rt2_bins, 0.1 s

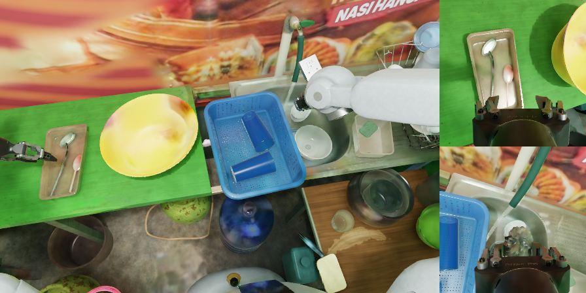R 568 -277 288, 48 -23 -85, 16 -93 33, 50. L 495 498 278, 12 -29 -95, -21 -94 26, 69. Camera 103 66 1034, 43 -7 -90, -15 -99 0

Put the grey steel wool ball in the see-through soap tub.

0 115 100 125 134 131 113 146 128 128 128 128 128 128 80
